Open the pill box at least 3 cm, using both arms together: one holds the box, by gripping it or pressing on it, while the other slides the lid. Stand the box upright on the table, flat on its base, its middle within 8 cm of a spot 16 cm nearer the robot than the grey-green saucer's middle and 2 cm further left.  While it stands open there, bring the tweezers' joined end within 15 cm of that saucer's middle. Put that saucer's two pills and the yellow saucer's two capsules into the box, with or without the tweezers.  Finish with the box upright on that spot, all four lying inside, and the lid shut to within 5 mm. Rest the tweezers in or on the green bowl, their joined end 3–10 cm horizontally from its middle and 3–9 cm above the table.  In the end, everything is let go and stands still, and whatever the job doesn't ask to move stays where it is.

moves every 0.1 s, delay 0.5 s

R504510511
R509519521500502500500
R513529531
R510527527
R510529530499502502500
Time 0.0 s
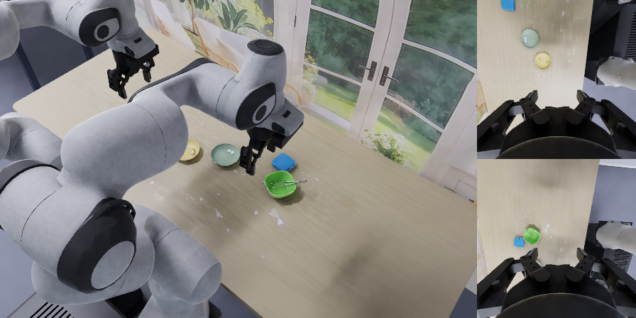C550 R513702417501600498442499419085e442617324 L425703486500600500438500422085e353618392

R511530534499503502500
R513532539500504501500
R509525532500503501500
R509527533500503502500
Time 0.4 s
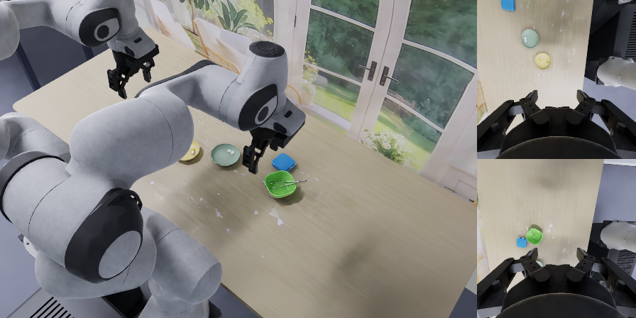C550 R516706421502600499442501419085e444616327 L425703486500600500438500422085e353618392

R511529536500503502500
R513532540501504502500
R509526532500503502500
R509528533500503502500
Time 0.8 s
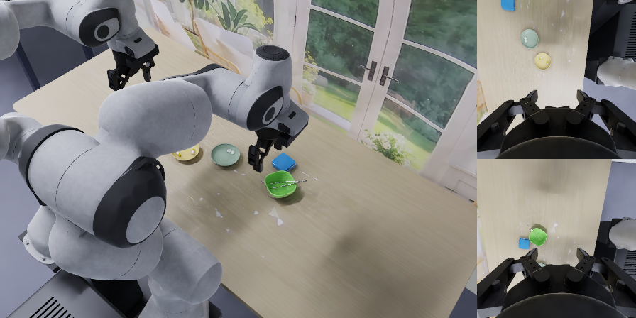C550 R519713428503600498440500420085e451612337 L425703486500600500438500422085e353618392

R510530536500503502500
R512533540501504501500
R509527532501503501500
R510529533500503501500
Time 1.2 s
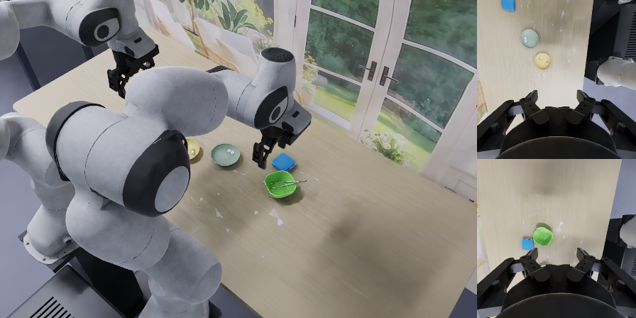C550 R523720436502600499439500421085e458610347 L425703486500600500438500422085e353618392

R511531535500503501500
R514533539500503501500
R511528532
R512530533500503501500
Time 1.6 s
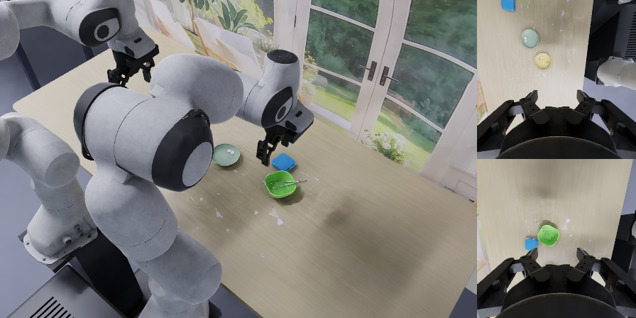C550 R526729446502600499437500422085e467610358 L425703486500600500438500422085e353618392

R513532535500503500500
R514535538500503500500
R511529531
R511533530500502499500
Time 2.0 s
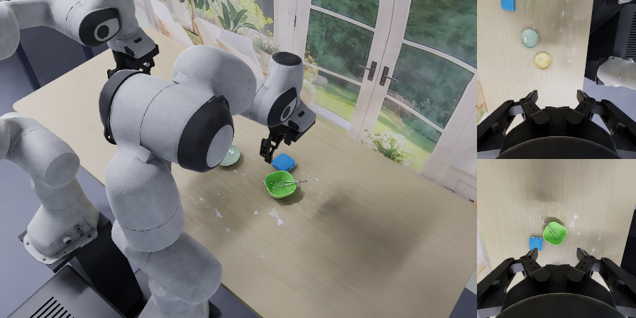C550 R528735452501600499435500424085e473612366 L425703486500600500438500422085e353618392

R512536531500502499500
R512538531500503499500
R511533526
R509532522
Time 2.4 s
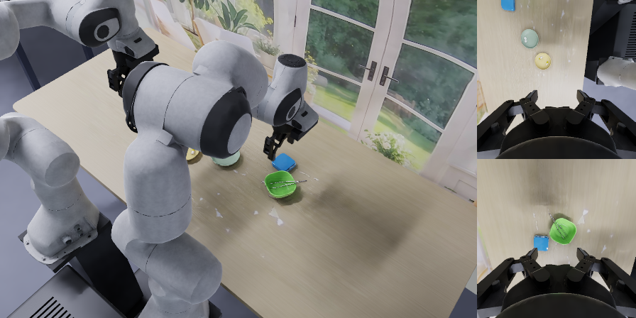C550 R532742460499600500433499425085e479615376 L425703486500600500438500422085e353618392

R508529519
R507526516
R507524514500502498500
R506521512
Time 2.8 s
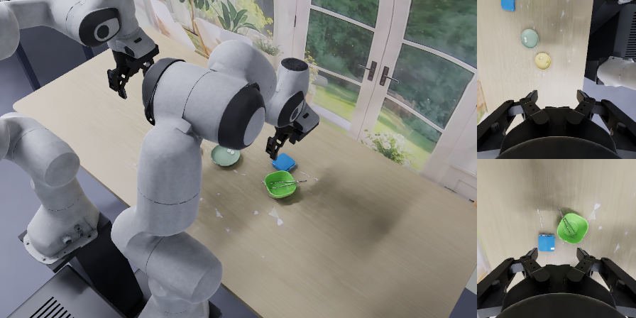C550 R534750467499600500432499427085e485620384 L425703486500600500438500422085e353618392

R506518511
R505516510
R506515509
R506515508
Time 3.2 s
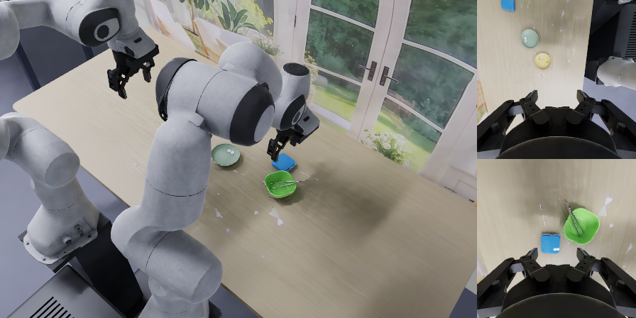C550 R535757472498600500431499427085e489624390 L425703486500600500438500422085e353618392

R506515508
R505513506
R504511505
R504508504
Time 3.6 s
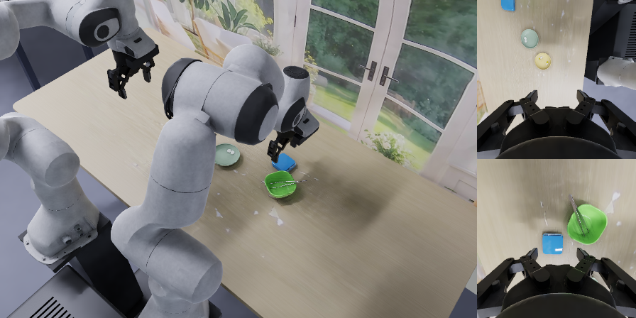C550 R536761474498600500430499428085e491627392 L425703486500600500438500422085e353618392

R504507504
R504506504
R503506503
R501505502
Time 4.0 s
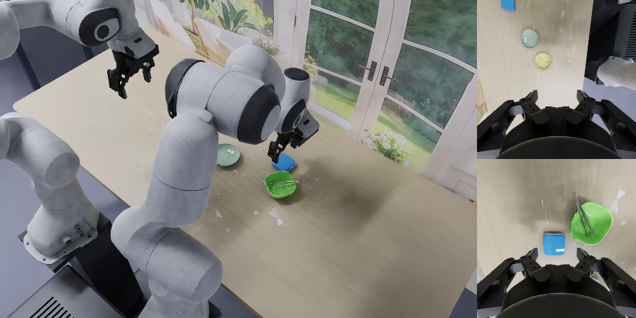C550 R537763475498600500430499428085e492628394 L425703486500600500438500422085e353618392

R501503501
hold
hold
R500498500
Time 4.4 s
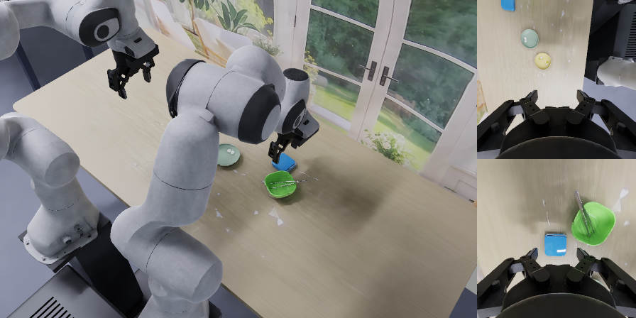C550 R537764475500600500430500428085e492629395 L425703486500600500438500422085e353618392

hold
hold
R499499499
R499499499
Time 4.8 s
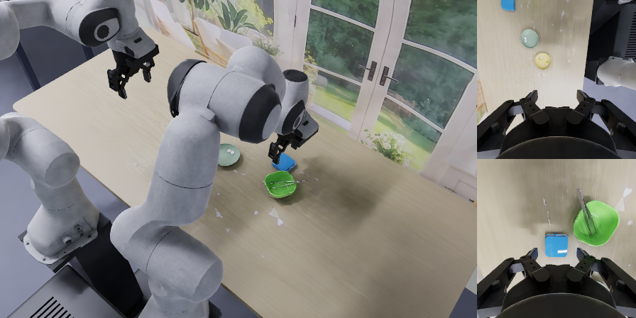C550 R537766476500600500430500428085e493630396 L425703486500600500438500422085e353618392

R499499499
R499499499
R499499499
R499499499
R499499499
R499499499
R499499499
R499499499
R499499499
R499499499
R499507499
R499514500500501501500
R499519500
R500519501
R501520502
R502518503
R503517504
R503517505
R503516505
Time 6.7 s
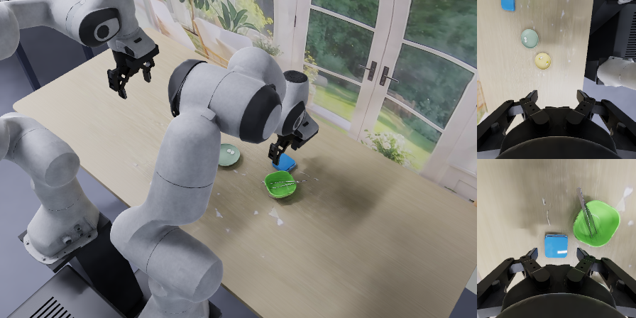C550 R537767476500600499430499429085e493631396 L425703486500600500438500422085e353618392

R504516505
R504515505
R505512506
R505510506
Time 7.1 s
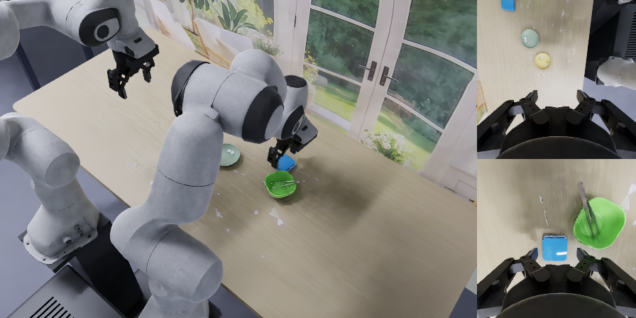C550 R537771475499600499430499429085e494632398 L425703486500600500438500422085e353618392

R505507506
R505506506
R505506506
R505506505
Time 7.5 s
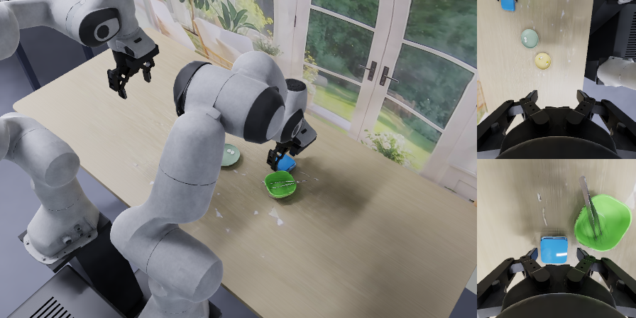C550 R536774475499600499430499429085e495634399 L425703486500600500438500422085e353618392

R504506504
R503505503
R502503502
hold
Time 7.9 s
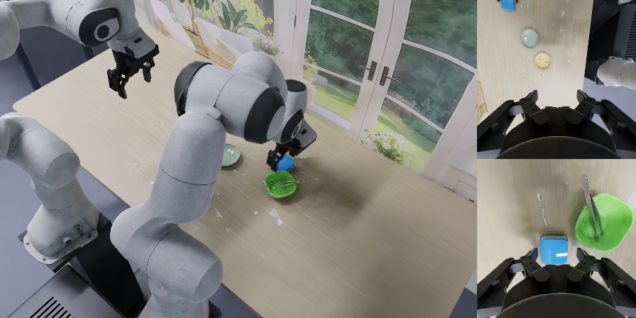C550 R537774475499600499430499429085e495634399 L425703486500600500438500422085e353618392

hold
hold
hold
hold
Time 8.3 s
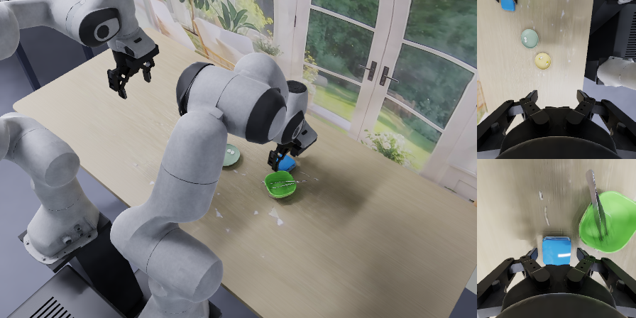C550 R537776476499600500429500429085e496635400 L425703486500600500438500422085e353618392

hold
hold
hold
hold
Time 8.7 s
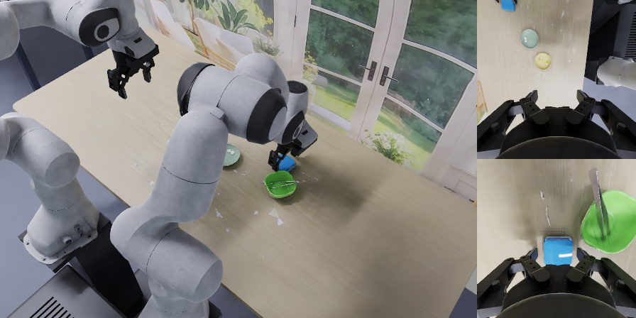C550 R538776477500600500429500429085e496636401 L425703486500600500438500422085e353618392

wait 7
R499499499500501500460
R499499499500501500460
R499499499500501500460
R499499499500500500460
R499499498500500500460
R499500498499500500460
R499501498499500500460
R500500499500500500460
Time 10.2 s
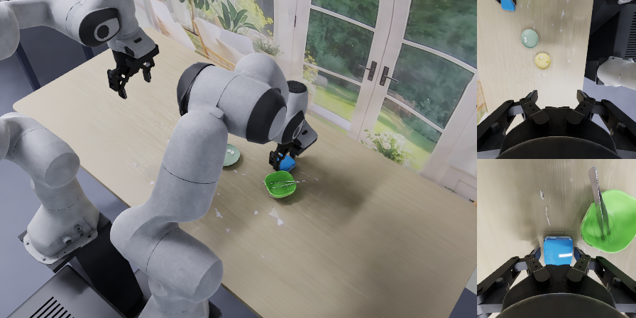C550 R538776477500600500429500430068e496636401 L425703486500600500438500422085e353618392

hold
hold
hold
hold
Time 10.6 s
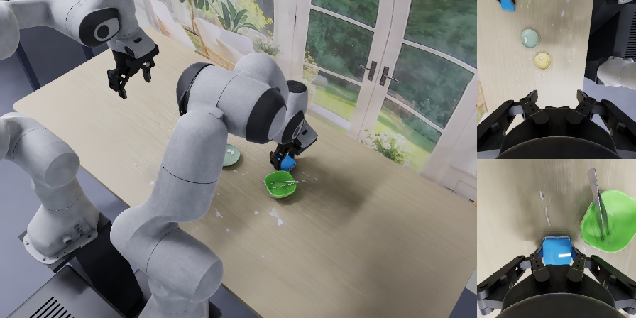C550 R538776477500600500429500430059e496636401 L425703486500600500438500422085e353618392

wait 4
R500485500 L502507498498500498460
R499470500500499500490 L504515495497500496460
R499456499 L506522493495500494460
R497460497 L506522494496500494460
R484464493499498501490 L507525493496501493460
R471470490499497502490 L509527493495501492469
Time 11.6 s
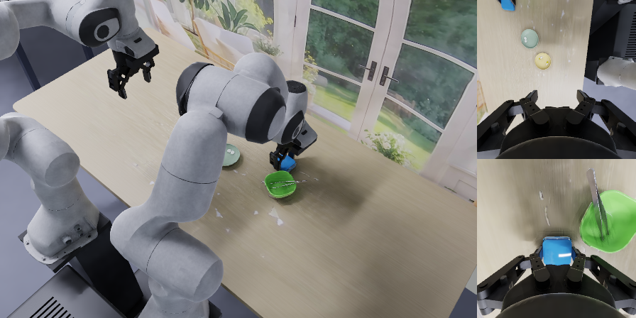C550 R538776477500600500429500430059e495635400 L425703486500600500438500422083e353618392

R461475488498497502490 L510528492495501492479
R453484487498497502490 L510530491495501492489
R449491486 L511530491495501491500
R447497485 L511529491495501491500
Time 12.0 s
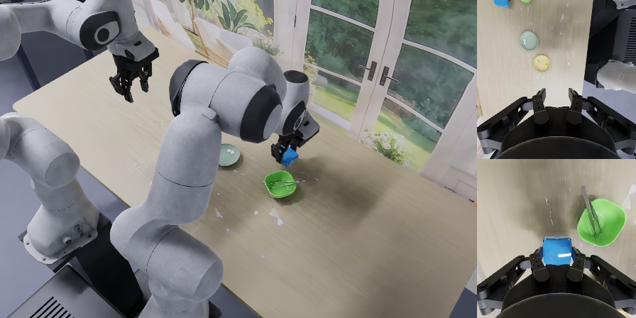C550 R539766477501600501429502430059e492631397 L425707485503600496439499421046e354618393

R459500488 L508523493496501493500
R461501489500499500490 L508523493496501493500
R461501490 L509523493496501493500
R456502490502498500490 L510526493495501492500
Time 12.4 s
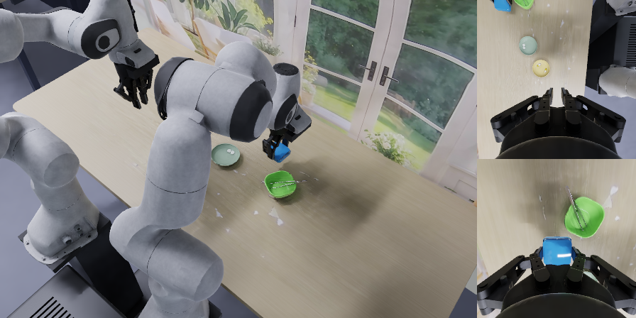C550 R529759475501600501431501428059e487625391 L427714483509599492439499421020e353617395

R464501493 L508522494496501493500
R462501493 L508524494496501493500
R461500492 L509524493496501493500
R456501491502499500490 L510527492496501492500
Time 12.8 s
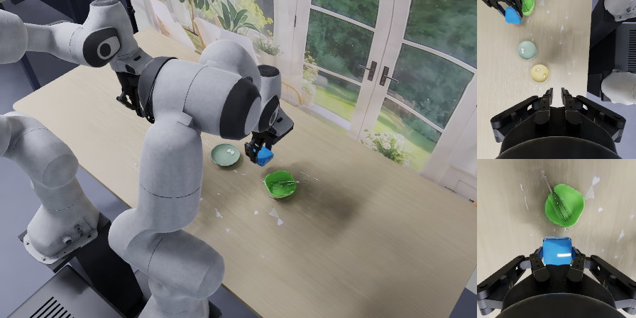C550 R516759471500600498432499427059e482621388 L429720480515598487439499421020e354616398

R464500494 L508523493497501494500
R462500494 L508523493497501494500
R461500494501499499490 L509524493497501493500
R456501492 L510525492496501492500
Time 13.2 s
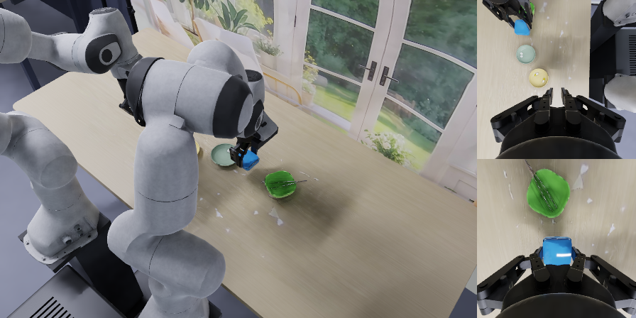C550 R505760467499600499433499426059e478619386 L431726479520596482439498421020e354615402

R464500495502498500490 L507522494497501494500
R463500494 L507523494497500495500
R462500494 L509523493497500494500
R457501492502499500490 L511526492496500493500
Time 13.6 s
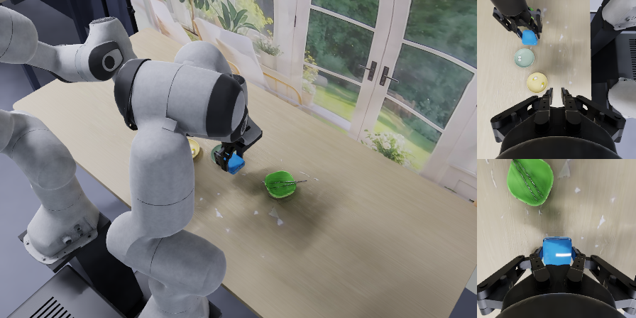C550 R493761464499600499434499425059e474618384 L433732477526594478438499421020e356613407

R464500495 L508522493497501495500
R463503495501499500490 L508524493498501496500
R462506495501499499490 L509524494498501496500
R460509495502498499490 L510525493498500496500
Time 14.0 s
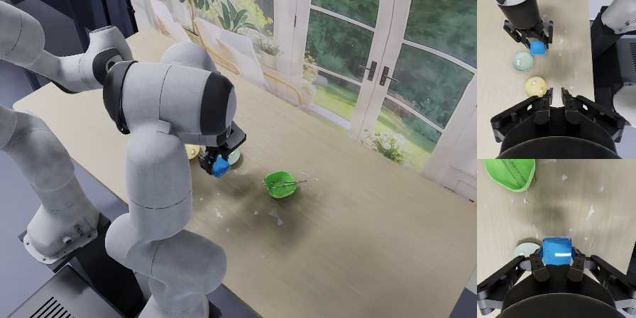C550 R481762461499600499435499424059e471616382 L435737475531591474438499421020e358612412

R467509496 L507522494499500497500
R476515499 L506520496
R486520502 L505517497e522498512
R492524505 L505515497e521499509
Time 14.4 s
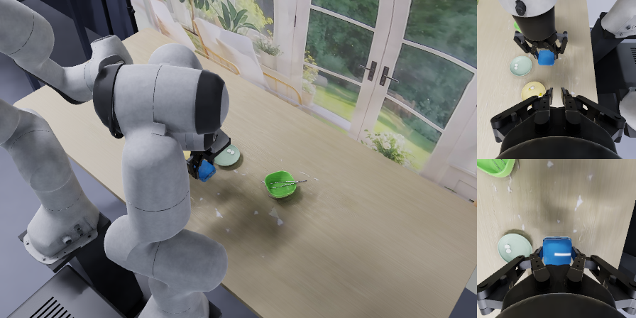C550 R470763458499600498436498423059e468616381 L438743472536588471438499421020e361611419

R494526506 L505513498
R495525507500499501490 L504512499
R495522508 L504511500
R495519509 L504509501
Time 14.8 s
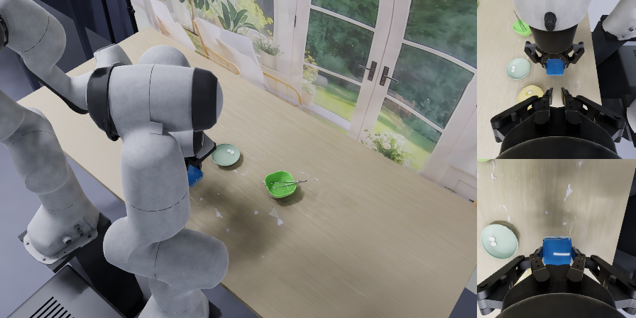C550 R461765455501600499437500422059e466616382 L441748470539586468439499421020e366610424

R494517511 L505509501
R494516511 L505508500
R495516512 L505508500
R496514512 L504507500
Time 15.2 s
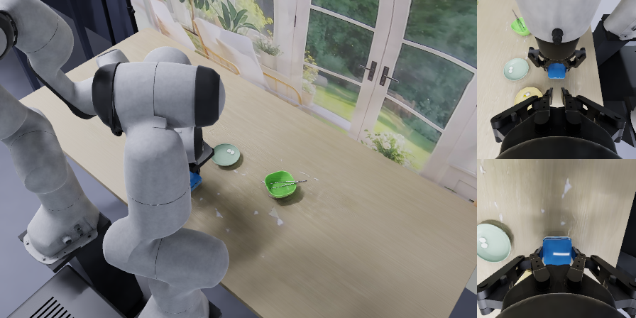C550 R460770454501600499438500422059e466618385 L442751468540586468439499421020e370610425

R496511513 L503506501
R497509513 L502505502
R497508513 L502505502
R497507513 L502504502
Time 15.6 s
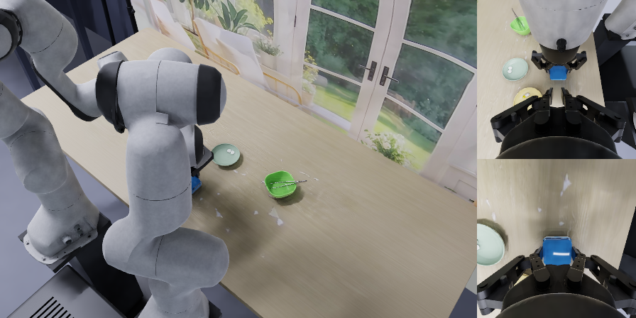C550 R459774453501600499438500422059e467619388 L442752468540586468439499421020e372610426

R497507512 L502504501
R498507511 L501503501
R498506507
R499504504
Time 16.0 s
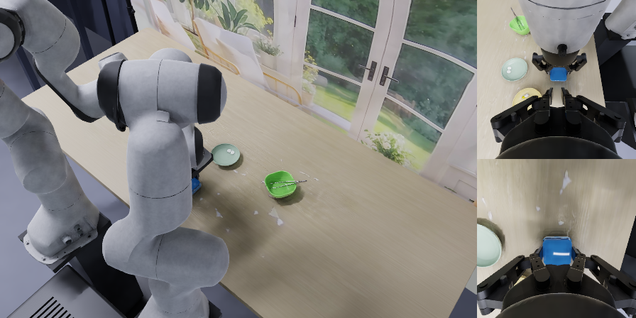C550 R459775453501600499438500422059e467620390 L443753467540586468439499421020e373610427

R500503501
R500503499
R500503499
R500503499500500501518
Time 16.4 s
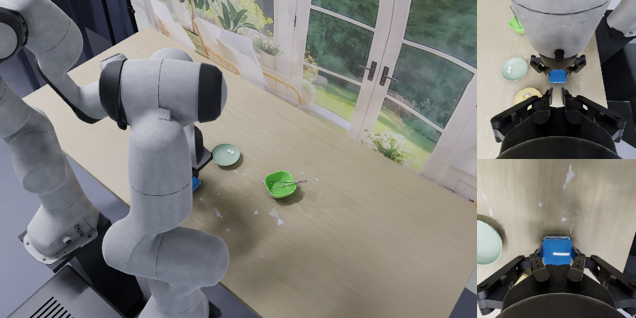C550 R458776456500600500438500421059e467621392 L443754468539587469438500421020e374610428

R500503499500500501518
R500502499500500501518
R500502499500500501513
hold
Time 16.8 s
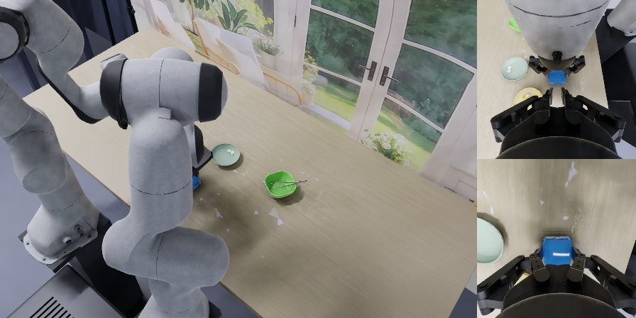C550 R458776457500600500438500421059e467621392 L443754468539587469438500421020e375610428

R501497500
R502496500
R502496500
R501497499
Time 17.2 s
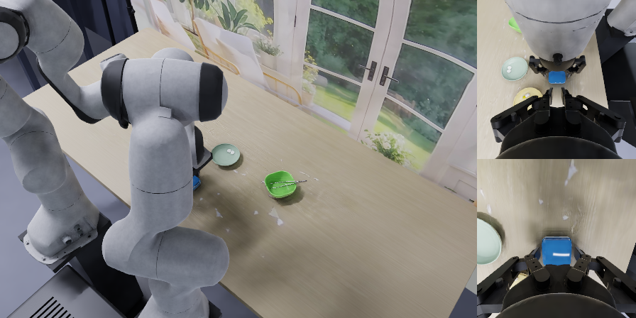C550 R458777456500600500438500421075e467622393 L443754468539587469438500421020e375610428

R499497499
R498497498
R498497498
R501497497504499506500
